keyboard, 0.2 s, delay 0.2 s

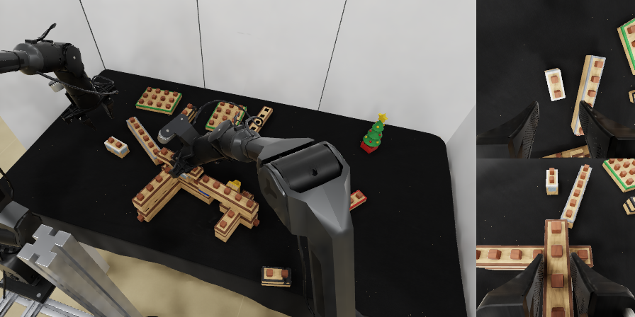R -145 619 508, -59 71 37, 54 1 84, 30. L -365 602 628, 4 99 14, 69 -13 71, 48. Camera 736, 0 77 63, 100 0 0

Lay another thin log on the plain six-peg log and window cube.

R> f1 x30 L> d1 f9 w3 k1 q2
